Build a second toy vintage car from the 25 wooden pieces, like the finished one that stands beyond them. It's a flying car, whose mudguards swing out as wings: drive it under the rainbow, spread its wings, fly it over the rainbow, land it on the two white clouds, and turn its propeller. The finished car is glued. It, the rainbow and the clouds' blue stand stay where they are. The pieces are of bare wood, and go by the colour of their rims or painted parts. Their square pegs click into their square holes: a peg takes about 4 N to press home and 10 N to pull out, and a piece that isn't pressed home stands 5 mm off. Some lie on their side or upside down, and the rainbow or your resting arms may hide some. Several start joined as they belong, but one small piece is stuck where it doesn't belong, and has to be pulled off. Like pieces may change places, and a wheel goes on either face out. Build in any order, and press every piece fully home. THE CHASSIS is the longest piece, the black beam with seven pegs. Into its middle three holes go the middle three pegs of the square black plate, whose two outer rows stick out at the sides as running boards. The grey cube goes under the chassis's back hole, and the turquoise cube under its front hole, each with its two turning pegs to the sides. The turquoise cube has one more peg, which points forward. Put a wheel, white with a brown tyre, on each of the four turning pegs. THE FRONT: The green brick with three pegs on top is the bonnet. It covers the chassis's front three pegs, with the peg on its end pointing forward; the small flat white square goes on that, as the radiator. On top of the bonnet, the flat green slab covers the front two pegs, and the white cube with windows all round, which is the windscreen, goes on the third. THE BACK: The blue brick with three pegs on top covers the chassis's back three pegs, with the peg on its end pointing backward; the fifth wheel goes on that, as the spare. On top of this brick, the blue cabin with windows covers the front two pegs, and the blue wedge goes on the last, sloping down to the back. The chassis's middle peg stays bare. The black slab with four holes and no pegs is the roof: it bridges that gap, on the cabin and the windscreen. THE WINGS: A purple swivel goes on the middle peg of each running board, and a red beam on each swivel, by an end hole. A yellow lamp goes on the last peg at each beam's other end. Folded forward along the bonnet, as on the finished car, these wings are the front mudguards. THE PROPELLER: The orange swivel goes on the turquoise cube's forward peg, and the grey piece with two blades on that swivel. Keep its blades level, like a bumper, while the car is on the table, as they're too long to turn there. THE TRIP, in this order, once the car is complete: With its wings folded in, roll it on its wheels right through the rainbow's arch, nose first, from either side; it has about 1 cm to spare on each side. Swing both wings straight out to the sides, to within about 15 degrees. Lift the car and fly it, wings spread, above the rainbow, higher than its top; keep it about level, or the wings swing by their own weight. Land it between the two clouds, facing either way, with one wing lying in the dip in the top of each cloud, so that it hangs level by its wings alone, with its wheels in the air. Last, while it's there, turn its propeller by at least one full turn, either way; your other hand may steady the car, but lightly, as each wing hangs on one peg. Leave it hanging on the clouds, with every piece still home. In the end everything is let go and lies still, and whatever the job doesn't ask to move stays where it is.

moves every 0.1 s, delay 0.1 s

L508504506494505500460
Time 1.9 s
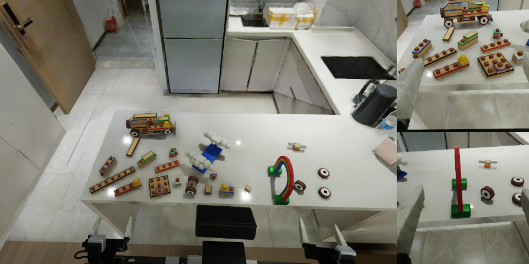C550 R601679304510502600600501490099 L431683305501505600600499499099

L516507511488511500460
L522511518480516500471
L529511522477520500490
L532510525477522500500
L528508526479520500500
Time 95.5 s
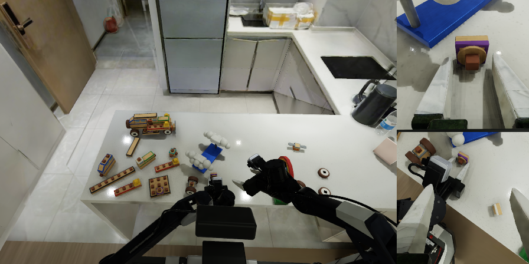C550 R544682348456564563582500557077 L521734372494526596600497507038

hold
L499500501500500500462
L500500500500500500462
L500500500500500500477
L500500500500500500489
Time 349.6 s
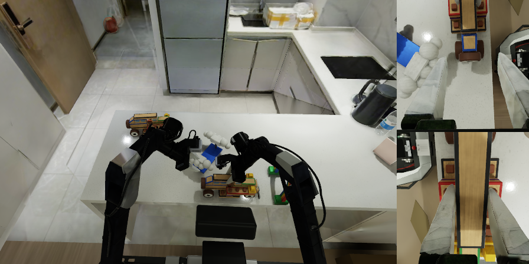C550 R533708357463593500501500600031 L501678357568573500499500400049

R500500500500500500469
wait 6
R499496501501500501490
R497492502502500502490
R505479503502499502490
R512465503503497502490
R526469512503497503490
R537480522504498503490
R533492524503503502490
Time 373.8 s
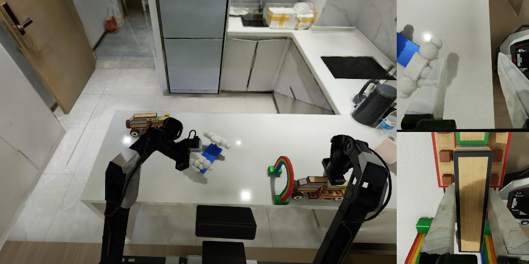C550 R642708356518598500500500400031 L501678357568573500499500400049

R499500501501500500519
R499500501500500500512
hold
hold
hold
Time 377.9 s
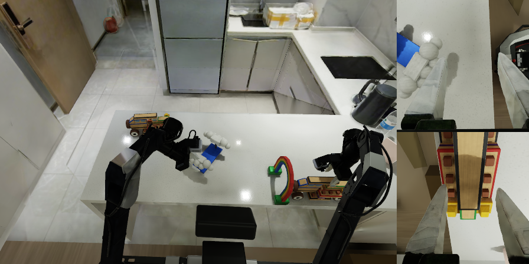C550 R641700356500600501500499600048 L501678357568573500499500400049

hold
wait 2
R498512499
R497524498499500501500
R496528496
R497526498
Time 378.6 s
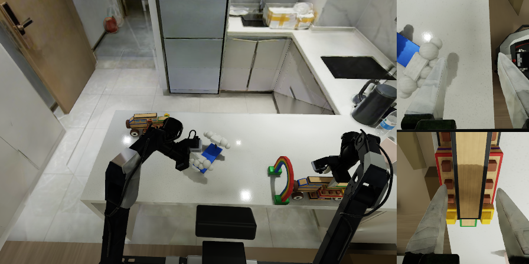C550 R641706356500600500500500600048 L501678357568573500499500400049

R498515499
R498504499
R499498500
R499498501
R499499501
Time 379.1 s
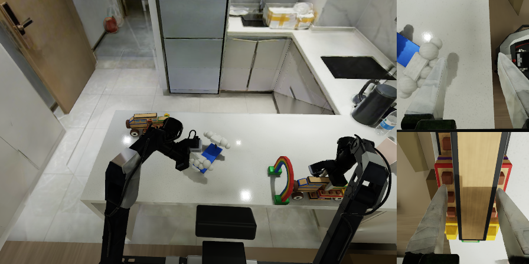C550 R641712355499600499500501600048 L501678357568573500499500400049

hold
R499499501
R499498501
R499498501
hold
R500499501500500500460
R500499501500500500460
R500500501500500500466
R499500500500500500469
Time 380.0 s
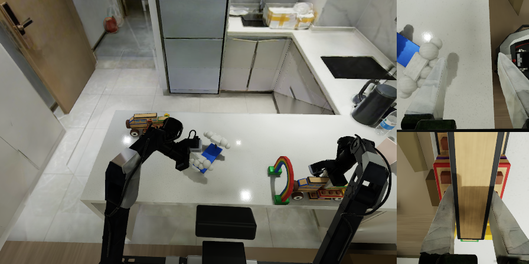C550 R641711355499600499500501600031 L501678357568573500499500400049

R500500500500500500469
R500500500500500500469
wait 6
R500497501501500499490
R501494502
R503483501502505499490
R504473499503511499490
R507473498503518498490
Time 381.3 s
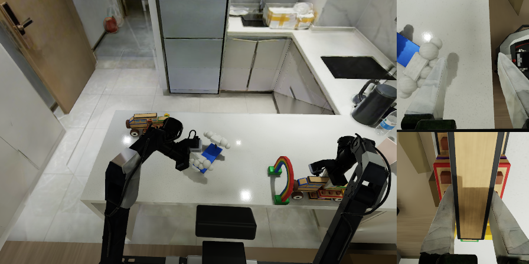C550 R641711355498600498503502600031 L501678357568573500499500400049

R511479496503524498490
R512487495503526498490
R511491494502526499490
R509493494502525499490
R509495495502525498490
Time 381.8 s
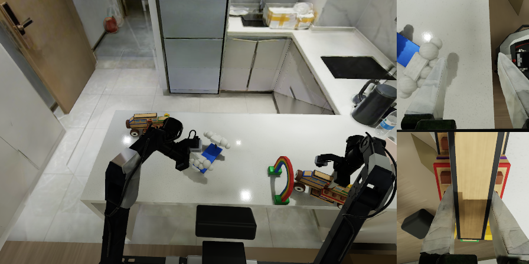C550 R644706352499600499547501588031 L501678357568573500499500400049

R508496496502526498490
R508496497502526498490
R508495497502525499490
R507494498502525499490
R506494499503526498490
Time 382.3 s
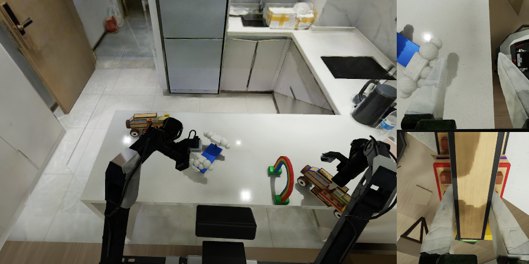C550 R647707350499600499583502556031 L501678357568573500499500400049

R504495501503526498490
R504494501502525499490
R504493501502525499490
R504493502502525498490
R503494503502525498490
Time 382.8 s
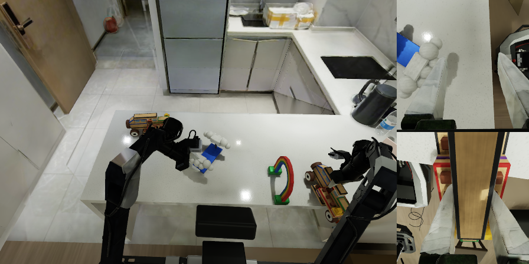C550 R648708350499600500599501515031 L501678357568573500499500400049

R502494504502525499490
R502493505502525499490
R502493505502525499490
R501493505502525499490
R501493505501525499490
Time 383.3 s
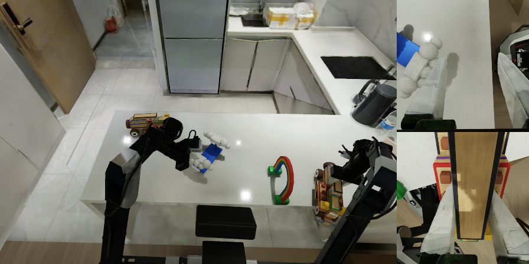C550 R649708351500600501593501463030 L501678357568573500499500400049

R501493506501525499490
R501493506502524499490
R501492507502524498490
R501492506502525498490
R501493507502524499490
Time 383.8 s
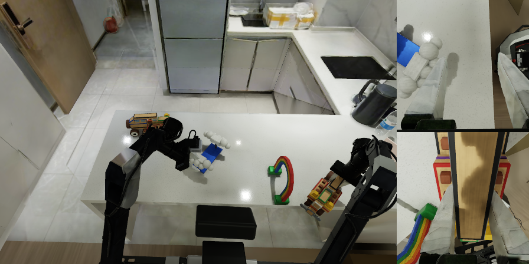C550 R650707353500600500564500423030 L501678357568573500499500400049

R500495507502524499490
R501496507502525499490
R500497507502522499490
R501498507502520499490
R500501506502513499490
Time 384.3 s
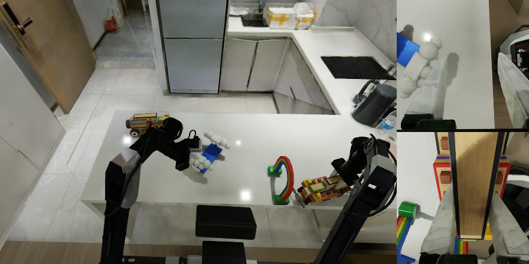C550 R650708355500600500528500404030 L501678357568573500499500400049

R500504505502508499490
R499506502501504499490
R498506499499500500490
R498502500
hold
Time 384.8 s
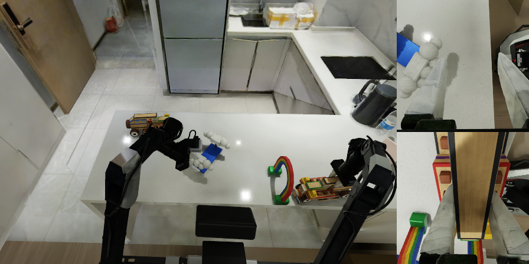C550 R650712356500600500513500401030 L501678357568573500499500400049

hold
hold
R499500501500500500519
R499500501500500500519
R500500500500500500515
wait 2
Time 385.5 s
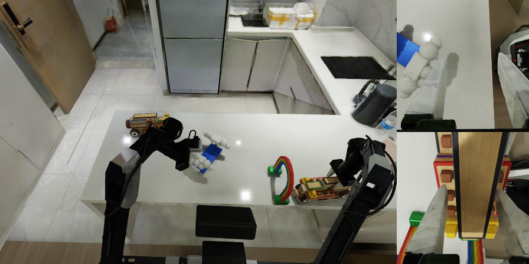C550 R650712356500600500514500401048 L501678357568573500499500400049

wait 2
R501490499
R501481499
R498471497502497499500
R496466494504494497500
R488459486508486495500
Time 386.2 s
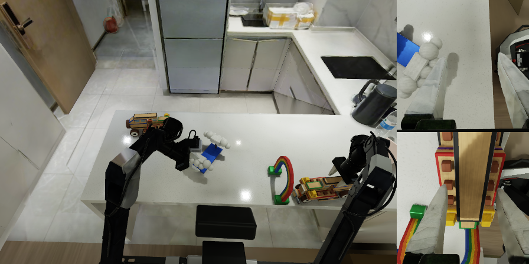C550 R649706356500600500515500401048 L501678357568573500499500400049

R481453481511479493500
R474454479513474491500
R473459480515471490500
R474471484515471490500
R476479487515471490500
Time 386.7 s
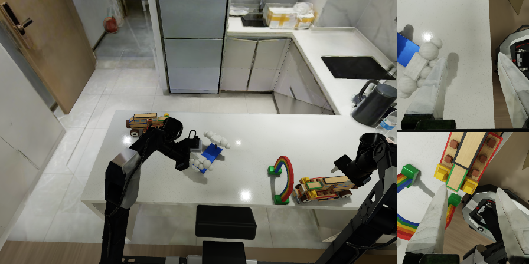C550 R639684348511596524558514420048 L501678357568573500499500400049

R478493494515470490500
R480502497515471490500
R482516502514471491500
R485525506514471491500
R489536510513473491500
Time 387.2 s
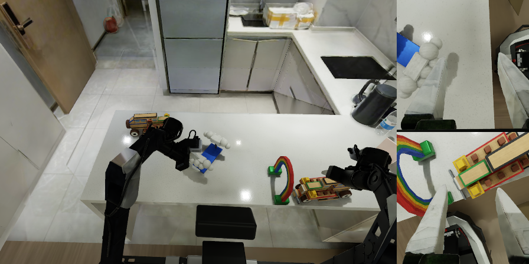C550 R630681348508585553592514463048 L501678357568573500499500400049

R492542512512475491500
R494542512509480494500
R497541511506484496500
R499532509504489497500
R500526507503494498500
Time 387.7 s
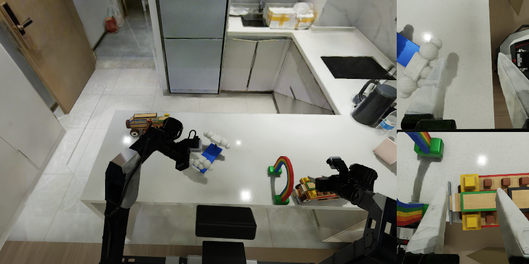C550 R626699356493571570600501509048 L501678357568573500499500400049

R501514504501497499500
R501506500
hold
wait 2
R500511506500500500495
R498521512500500500495
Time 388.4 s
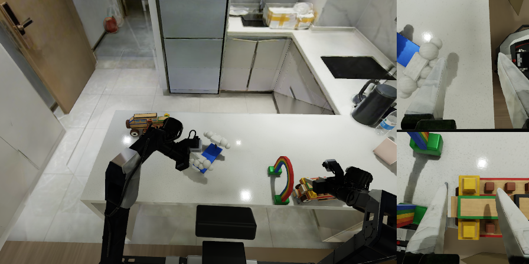C550 R626704358491570571599499514047 L501678357568573500499501400049

R495527512
R494524509
R496513505
R498505502
R498501501
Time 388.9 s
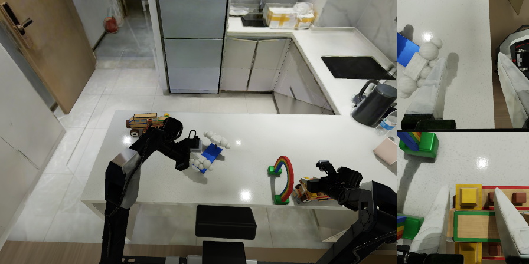C550 R625713362491571570599500514044 L501678357568573500499501400049

hold
hold
R499500501501500501460
R499500501501500501460
R499501499500500500471
R500501499499501500485
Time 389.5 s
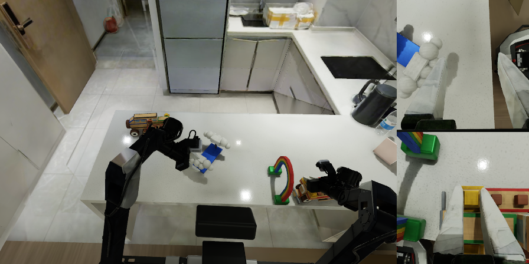C550 R625712363490570571599500514015 L501678357568573500499501400049

R500501499499501500485
R500501499499500500485
hold
R500501499
R500501498
R500501498
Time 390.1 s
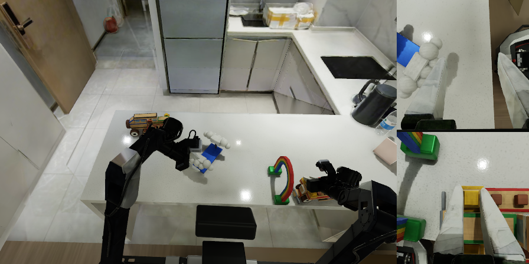C550 R625712363490570571599500514015 L501678357568573500499501400049

R499502498
R499502499
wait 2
R500502498
R500502498
hold
R500500510500512500490
R500500520500524500490
R499501524500528499490
R499501526500529499490
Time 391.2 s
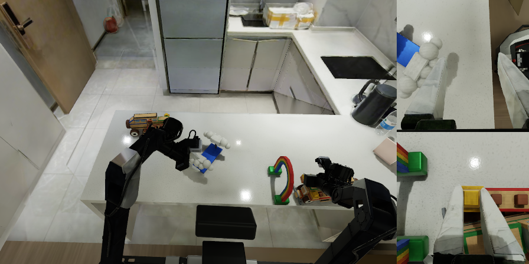C550 R627712368508570571599500489015 L501678357568573500499501400049

R504501527500530500490
R507502526499530500490
R511502525499530500490
R513502524499530500490
R516501522499530500490
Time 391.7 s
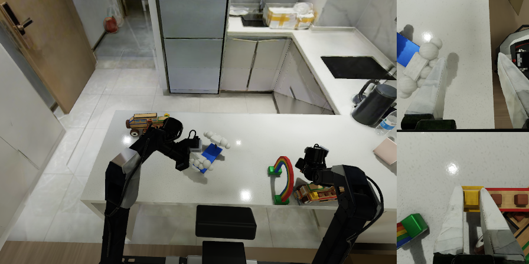C550 R633712380545570555576502435015 L501678357568573500499501400049

R518502520499530500490
R519502516498528500490
R518502514498526500490
R517502511499522500490
R516502509499519500490
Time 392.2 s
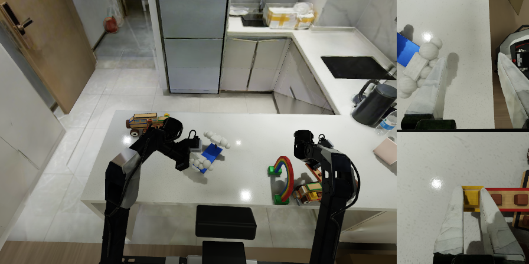C550 R643712386567571524533501406015 L501678357568573500499501400049

R512501507500515501490
R510501506500511500490
R505501505501506500490
R502501505
R500500504
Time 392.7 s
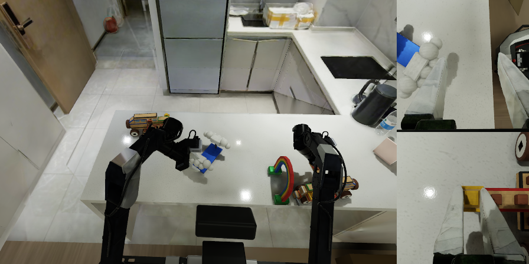C550 R647713387570571509514499401015 L501678357568573500499501400049

R500500504
R499500503
R499500503
R499500503
R500499504
R500500504
R500500503
R500500503
R499500503
R499500503
R499500503
R500500503
R500500503
R500500503
R499500503
R499500503
R499500503
R500500503
R500500503
R499500503
R499500503
R500499503
R500499503502500501528
R500500503501500501528
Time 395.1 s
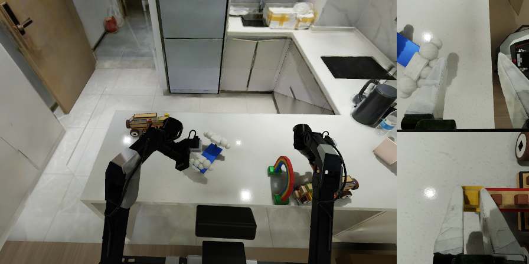C550 R647713387570571509513499401018 L501678357568573500499501400049

R500500502501500500521
hold
hold
hold
hold
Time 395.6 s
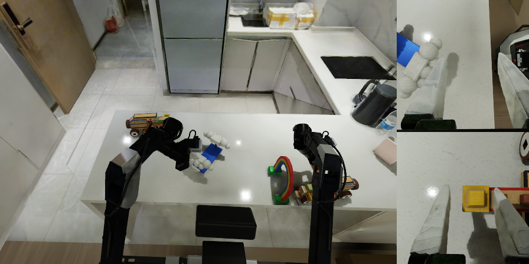C550 R647713388570571510513501401042 L501678357568573500499501400049

R490490497
R481481495
R472473480502507503500
R470469465505514507500
R476476452506521511500
R482482446509527513500
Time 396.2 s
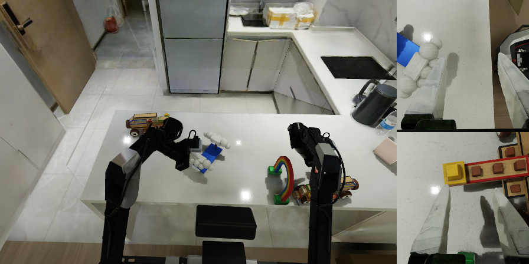C550 R637705378565576502495507400042 L501678357568573500499501400049

R486490446508528515500
R489492449508528515500
R493493455508530514500
R493496460508530515500
R495499467509529515500
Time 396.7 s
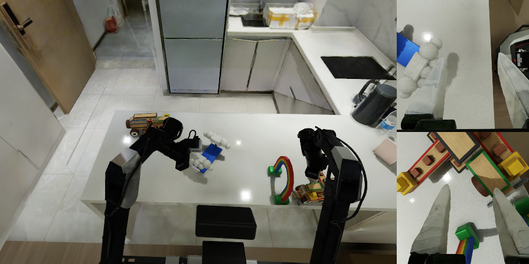C550 R629700357543590491447517417042 L501678357568573500499501400049

R497500472510530514500
R499503479510529513500
R500505483509528513500
R502506488508525512500
R503505492507521510500
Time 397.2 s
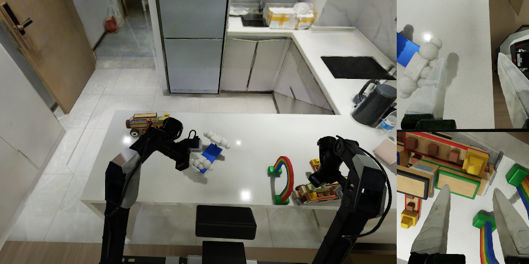C550 R626702344511599494408508463042 L501678357568573500499501400049

R503505497506516507500
R503505500504512506500
R502503501502506503500
R502501500
hold
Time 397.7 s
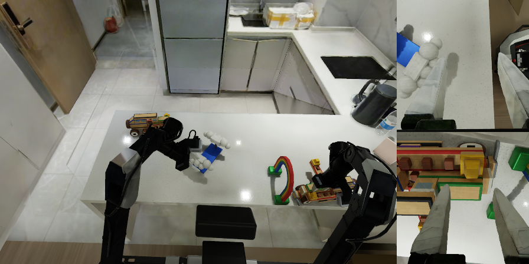C550 R627704344501600501401501484042 L501678357568573500499501400049

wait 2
R500512497
R500524495
R499527494
R500524496
R500514498
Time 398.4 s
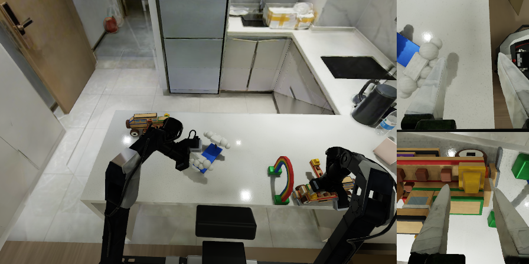C550 R627711343501600501401501484042 L501678357568573500499501400049

R500506498
hold
hold
R501500500499501500460
R501500500499501500460
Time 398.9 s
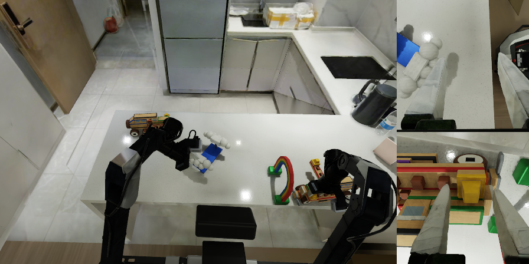C550 R627714342501600501401501485035 L501678357568573500499501400049

R501500500499500500472
R500500500500500500482
R500500500500500500482
R500500500500500500482
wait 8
R503500490500487500490
R506500480500475500490
